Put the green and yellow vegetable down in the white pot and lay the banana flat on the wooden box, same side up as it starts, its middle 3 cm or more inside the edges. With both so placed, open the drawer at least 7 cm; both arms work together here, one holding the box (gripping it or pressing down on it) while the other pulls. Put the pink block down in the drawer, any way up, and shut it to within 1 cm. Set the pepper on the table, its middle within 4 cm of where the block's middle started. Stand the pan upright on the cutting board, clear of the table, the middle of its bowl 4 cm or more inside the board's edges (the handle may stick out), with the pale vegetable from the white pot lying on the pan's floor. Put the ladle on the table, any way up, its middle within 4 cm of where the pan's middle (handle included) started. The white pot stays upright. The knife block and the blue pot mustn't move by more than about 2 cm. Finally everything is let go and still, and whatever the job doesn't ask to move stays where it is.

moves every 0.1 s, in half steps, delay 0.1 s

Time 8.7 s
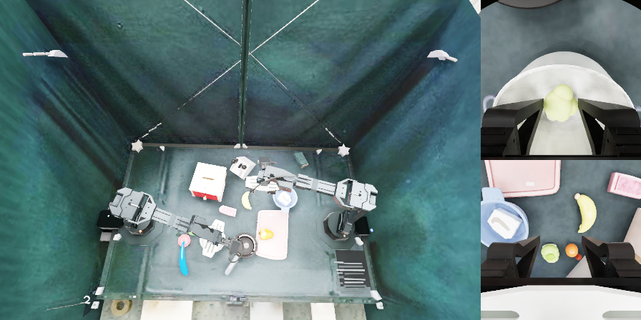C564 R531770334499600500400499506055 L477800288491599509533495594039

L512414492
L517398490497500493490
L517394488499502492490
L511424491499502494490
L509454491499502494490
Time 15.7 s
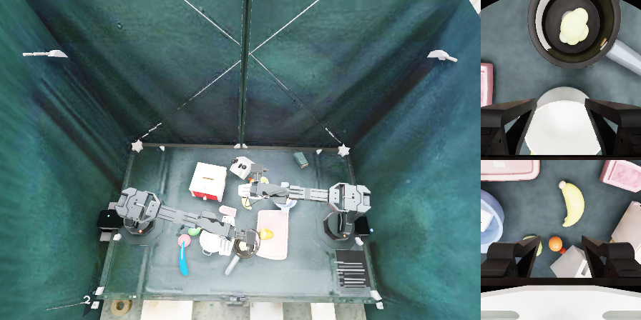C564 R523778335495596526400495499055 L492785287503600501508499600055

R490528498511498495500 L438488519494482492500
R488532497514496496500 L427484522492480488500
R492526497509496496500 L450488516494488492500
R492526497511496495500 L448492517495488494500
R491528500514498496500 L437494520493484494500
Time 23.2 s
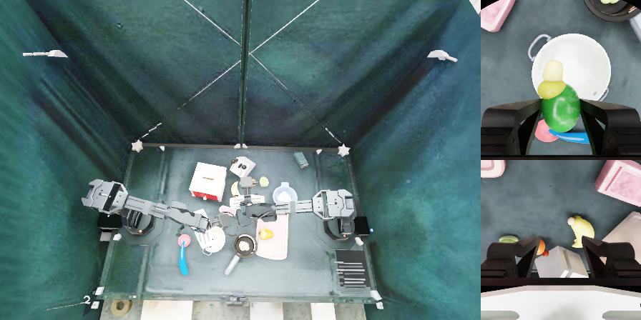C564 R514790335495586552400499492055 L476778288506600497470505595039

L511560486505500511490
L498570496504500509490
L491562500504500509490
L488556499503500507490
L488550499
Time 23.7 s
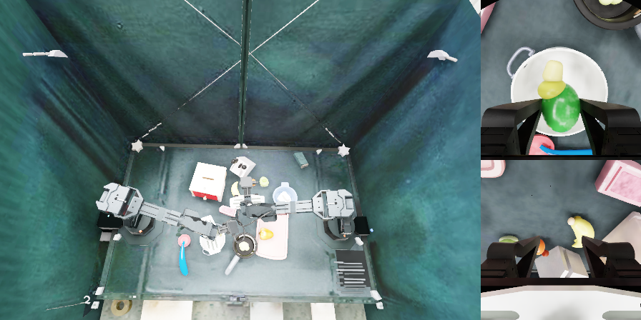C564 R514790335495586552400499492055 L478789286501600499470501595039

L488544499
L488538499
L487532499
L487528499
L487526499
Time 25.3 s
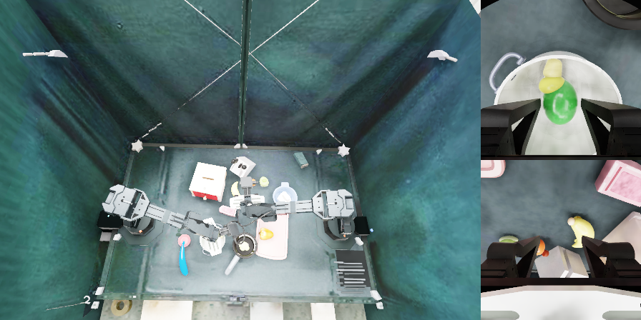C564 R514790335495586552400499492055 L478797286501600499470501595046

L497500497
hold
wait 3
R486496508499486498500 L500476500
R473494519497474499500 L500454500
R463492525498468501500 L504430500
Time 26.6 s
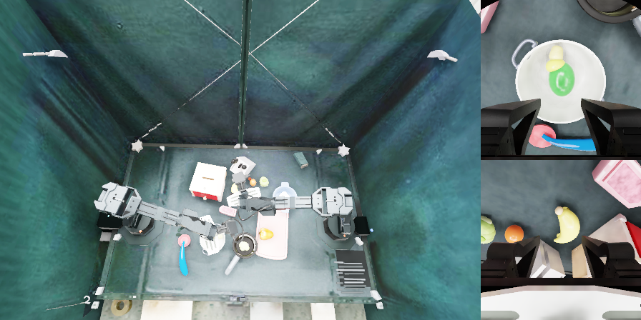C564 R507789340483586548407501464055 L477781286499600500470500595046

R478488514499486503500 L508448499
R483494510499490503500 L508456499
R484498507500490504500 L510458498
R484502507500490504500 L508458499
R488502508501492502500 L508462499
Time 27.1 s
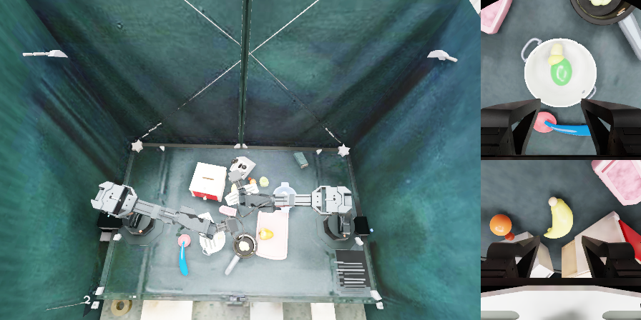C564 R504789342477586546411500455055 L477772286499600500470500595046

R492504506501494502500 L508468499
R494502505 L508472499
R495502504500494500500 L508474499
R496504506 L508474499
R496506506500496500500 L508474499
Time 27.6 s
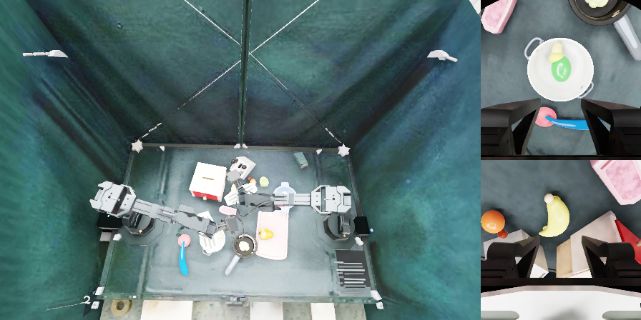C564 R503790343475586545412500452055 L477768286499600500470500595046

R496504506501496502500 L508476499
R497502503 L508482499
L508486499
L508488499
L508490499
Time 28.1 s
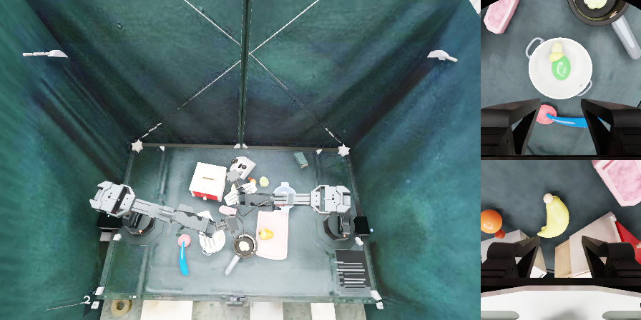C564 R502791343474585545413499450055 L477766286499600500470500595046

L508490499
L508490499
L506492499
L502496499
hold
hold
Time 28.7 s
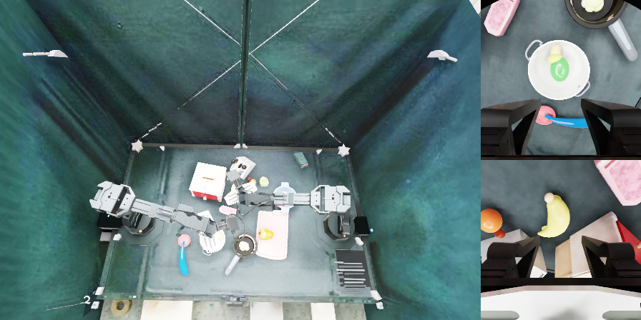C564 R502791343474585545413500450055 L478765286501600499470501595046

hold
R506528499499500498500
R511558500498500496500
R508574499
R504576500
R498546501
R493518499501502502500
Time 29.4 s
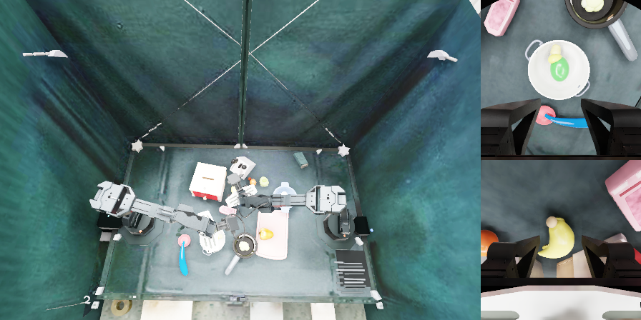C564 R503802343475586544414501449055 L478765286501600499470501595046

R493502499499502503460
R494500501499502503460
R495502498498500501472
R495502498500500500483
R496502500500502500483
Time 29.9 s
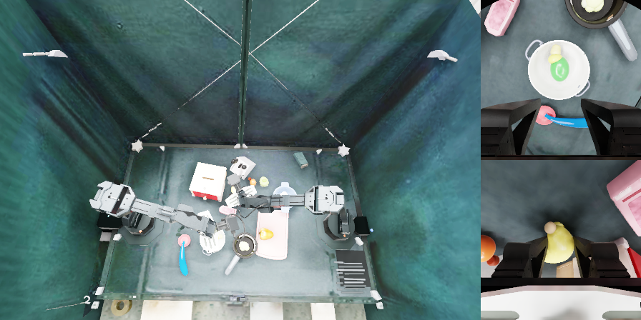C564 R503803343474586544414500450031 L478765286501600499470501595046

R496502500500502500483
R495500498
R497502497
hold
hold
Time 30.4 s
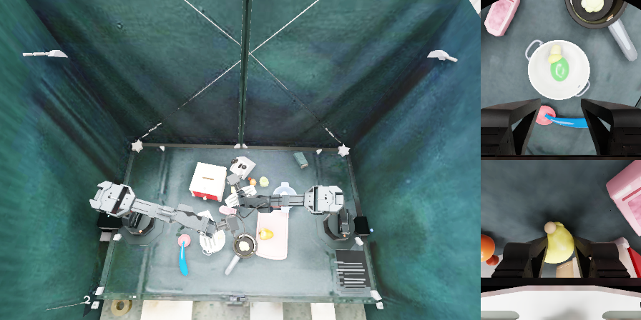C564 R503803344475586545413500450031 L478764286501600499470501595046

hold
hold
R500480500
R500462500
R500428500
R498396501
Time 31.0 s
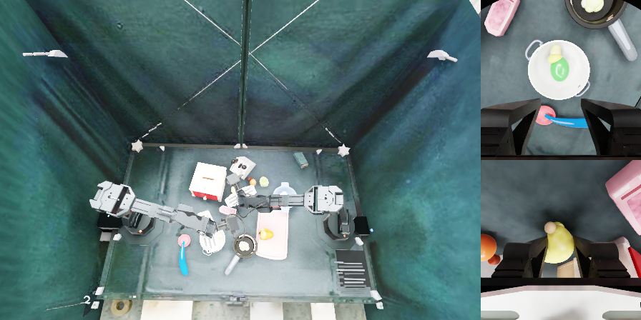C564 R503801344477587544413502451031 L478764286501600499470501595046

R496412500
R497444499
R498470501
R498474501
R498472501
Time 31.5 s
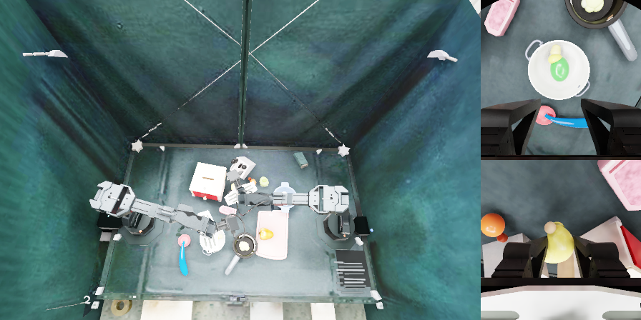C564 R503793344477587544413502451031 L478764286501600499470501595046

R498474501
R498480501
R498488501
R498496501
hold
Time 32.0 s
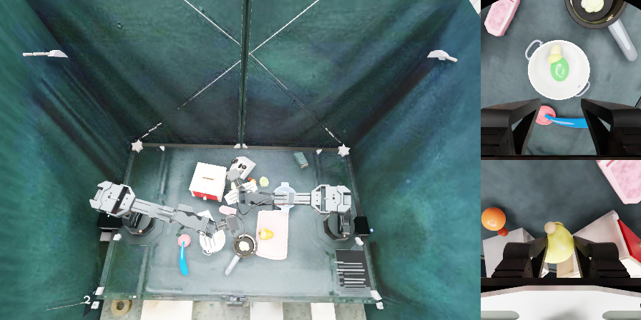C564 R503790344475586545413500451031 L478764286501600499470501595046

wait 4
R496472502498494501490
R490446502498486501490
R471432518498478501490
R451432533498474501490
R437454541498474501490
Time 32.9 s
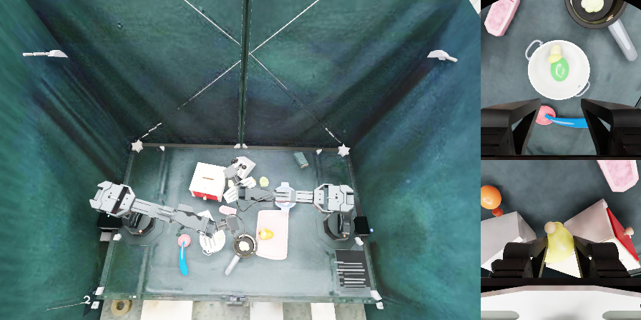C564 R498777345468586540421500438031 L478764286501600499470501595046

R431484542497474499490
R439506536498478496490
R438508537498480496490
R435506536499480498490
R437506535497482499490
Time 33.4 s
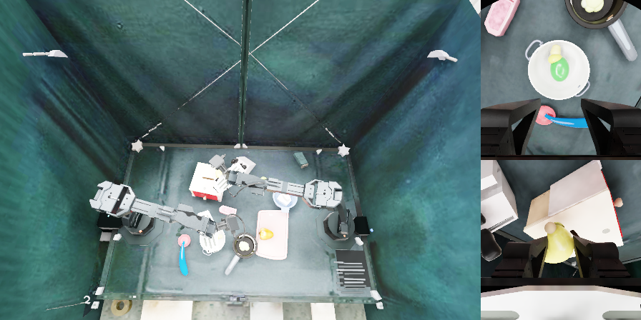C564 R482772354460585533436500423031 L478764286501600499470501595046

R459510525497488499490
R480530513497494499490
R491544504499496498490
R495552502
R498554501498496495490
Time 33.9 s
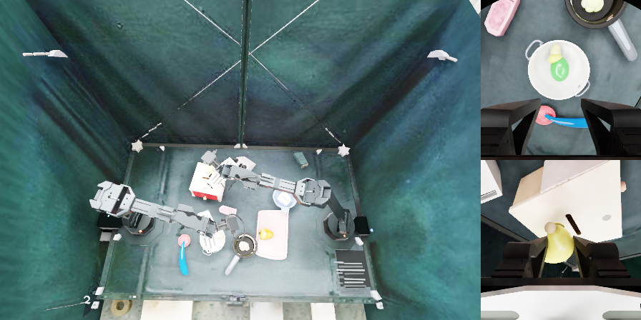C564 R477774357457585531440499420031 L478764286501600499470501595046

R502552504498498495490
R503548503498498495490
R505546502498498495490
R505544502498500495490
R505540502498500495490
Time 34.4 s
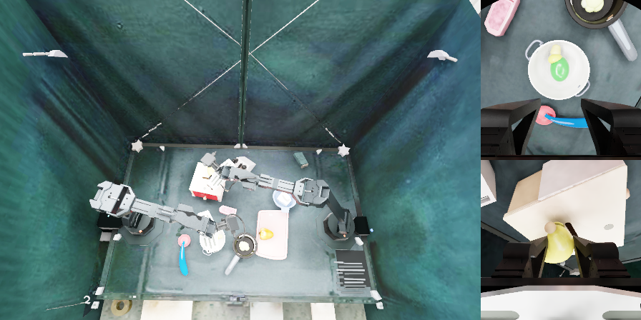C564 R477778357457585530442499419031 L478764286501600499470501595046

R503528503
R502522504498500496490
R500520504499500498524
R499518503499502498524
R501518502499502498518
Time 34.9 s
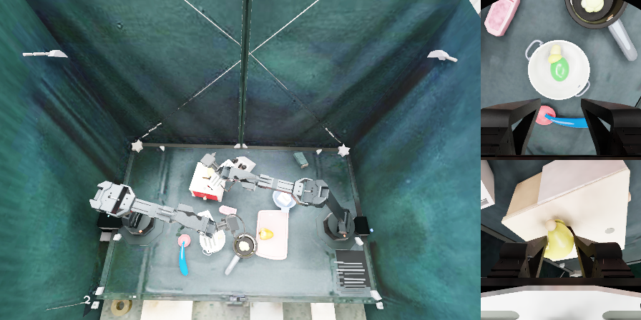C564 R477779357457585530442500419053 L478764286501600499470501595046

R501520502
R501518502
R501518502
R503516501
R501508502
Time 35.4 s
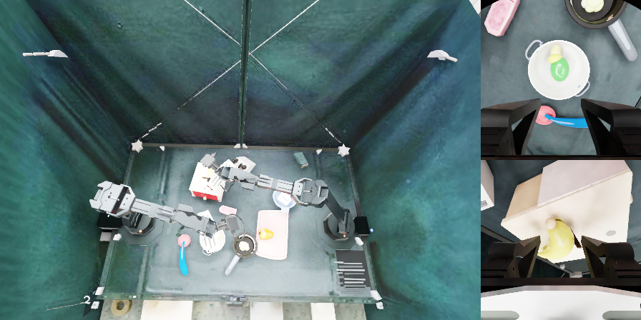C564 R476780357458585530442500419054 L478764286501600499470501595046

R501508502
R501506502
hold
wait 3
R502476499 L496510520508486499491
R500452500 L489518540516472497491
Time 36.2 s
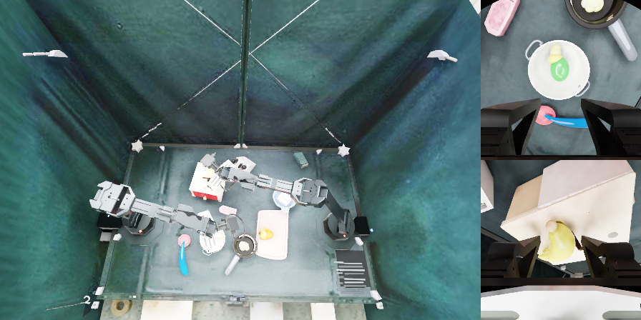C564 R477781357459586530441500419054 L478765286501600501468500595042

R498426496500486500500 L484526553520464495495
R499408494500474500500 L482530558522464495500
R500424496499480503500 L487522543514476496500
R505454478498476505460 L487522545514474496500
R511476456501468506460 L484526551516468493500
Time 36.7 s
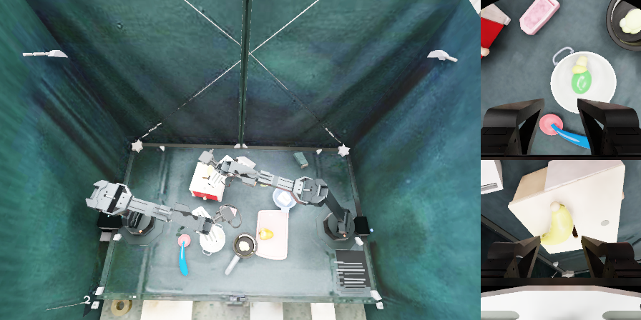C564 R477772356457587524452500412041 L475769295504599513446491584037

R515504441501466506460 L481530559520462491500
R513526437501468506478 L482530563522462490500
R508518450500478504495 L487522543515476493500
R503498468500488504500 L485522544515476493500
R501482482500494504500 L482526552516470491500
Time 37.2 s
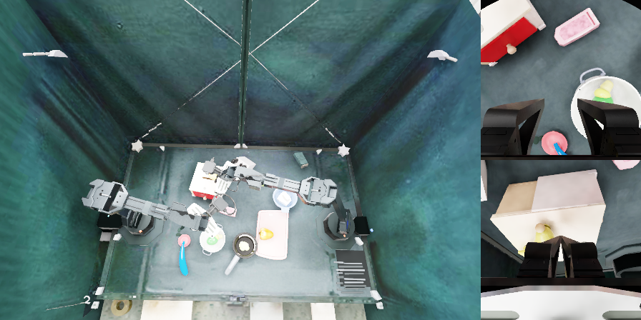C564 R480778348452587515469500405000 L473774306507596528425487565037

R500480489 L480532562518464487500
R500482489 L480532564520464487500
R500482491 L480532564519464485500
R499486492 L479532564519466485500
R499492492 L485522544514478492500
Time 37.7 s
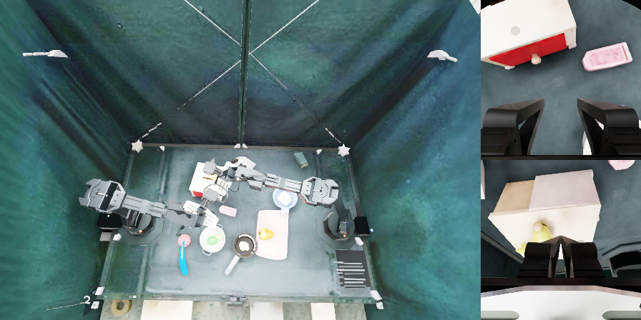C564 R480776348451586515470499405000 L470779317510591541410491542037

R499496494 L485522540514482492500
L484522538514480492500
L483522540513480490500
L485518531509486496500
L489520525507490497500
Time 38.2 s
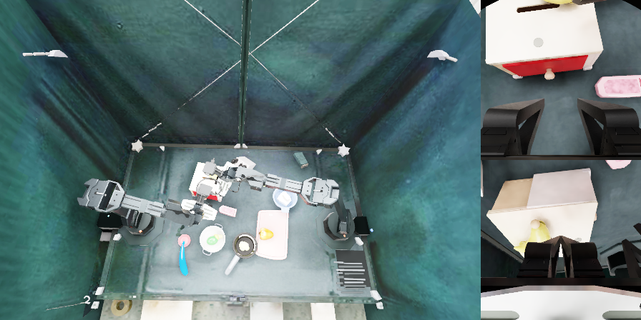C564 R480775347451586515470499405000 L468781324512586549404496529037

L488522521505490498500
L489522518505490498500
L489520518506492499500
L489522518507492501500
L489524518507492501500
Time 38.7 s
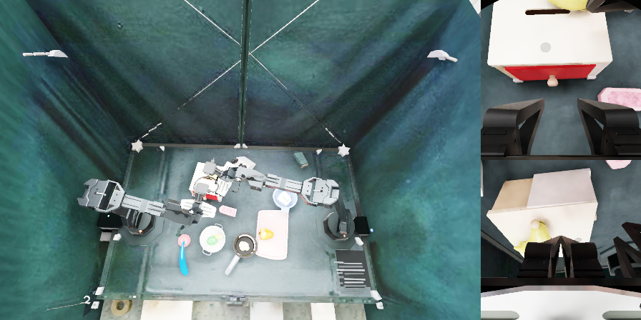C564 R480775347451586515470499405000 L468783326513584552403501523037

L489526518507492501500
L488522517505494502500
L490518511504496505500
L491516509502498505500
L490516507503498507500
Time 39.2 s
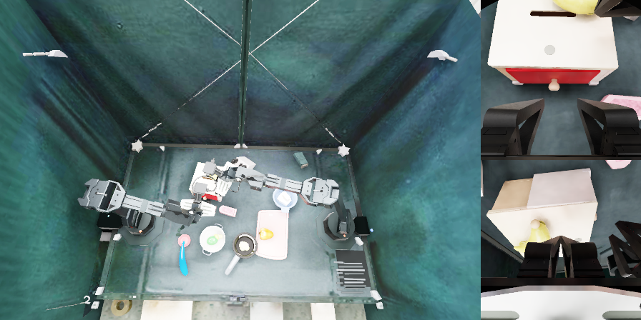C564 R480775347451586515470499404000 L467785328514583554402504520037

L490514507503498507500
L490514507503500507500
L492510506
L495508504
L497504503
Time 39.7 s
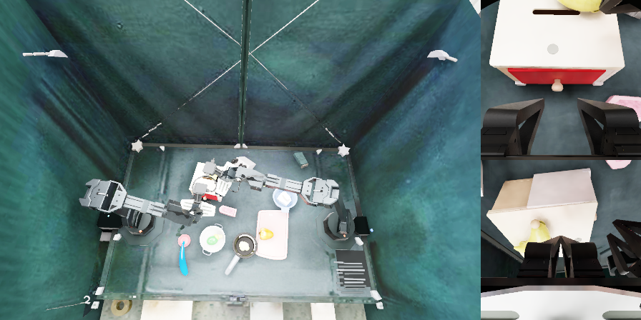C564 R480775347451586515470499404000 L466786328511583555402501519037

hold
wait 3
R502524499 L497522512
R505548498501500497500 L496542526499500503500
R505560498 L498554534
R503564497 L503554536
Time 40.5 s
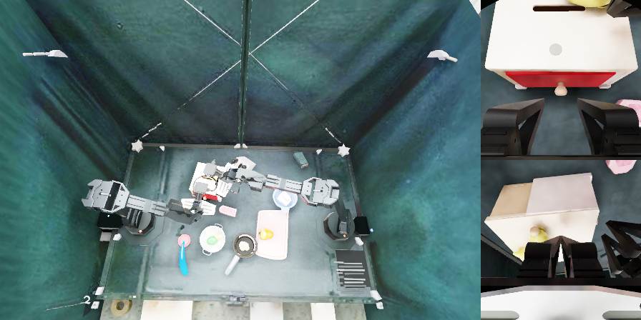C564 R480780347451586515470500404000 L466792332510583555402499519037

R497544499 L507530521499498498500
R496528500499500498500 L512508508500500496500
R496522500 L508498499500500496463
R497522499 L505498498499500498463
R497524499 L503498497499500498478
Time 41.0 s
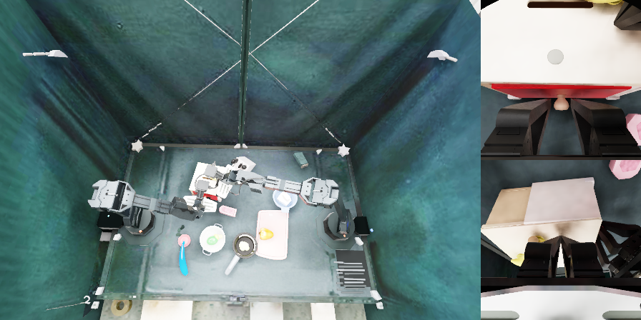C564 R480782347449585515471500404000 L467796335510583555402500519016

R497524499 L505498498499500498486
R497524499 L505498498499500498486
R500524500 L505498498499500498486
R499524498 L503498497
R501520497 L503498497
R502522499 L504498498
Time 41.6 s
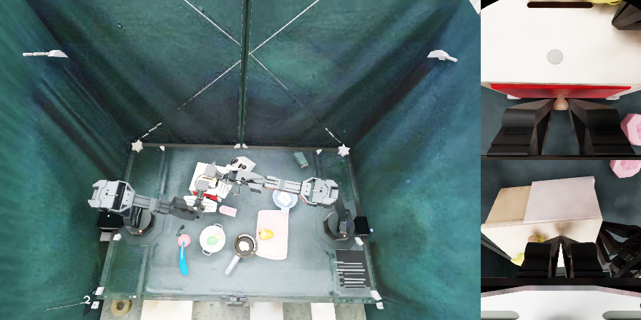C564 R480782347449585516471500404000 L467796335510583555402500519016

R501522497
R504522498
R504522498
R504522498 L499498474
R504520498 L494498448
R504520498 L495498454
R504522500 L494498452
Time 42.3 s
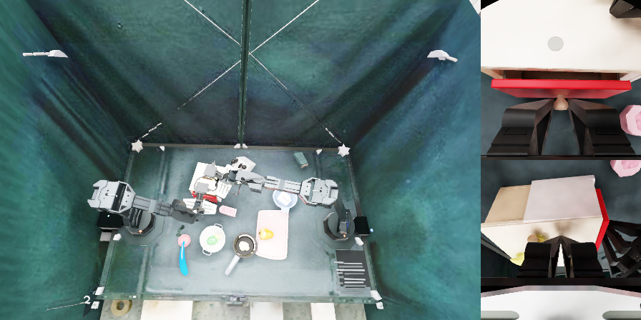C564 R479782347449585516471500404000 L466796331509583556402499518016

R504522498 L494500452
R504522498 L492498449
R504522498 L494500463
R504522498 L497498469
R504520498 L498498470
